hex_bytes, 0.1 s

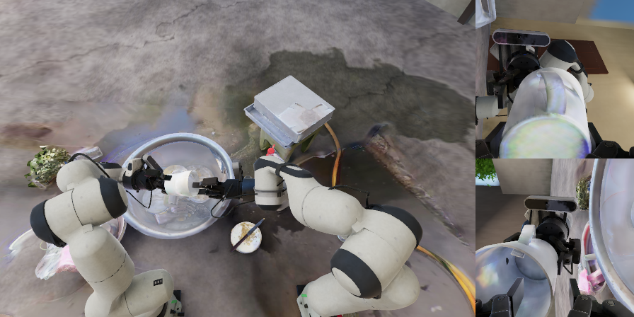R -159 937 473, -99 12 8, 12 99 0, 52. L -236 918 480, 91 -30 -27, -29 -95 10, 82. Camera 1282, 0 84 55, 100 0 0

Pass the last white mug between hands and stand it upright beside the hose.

80080080080080080068D800800800800800800867
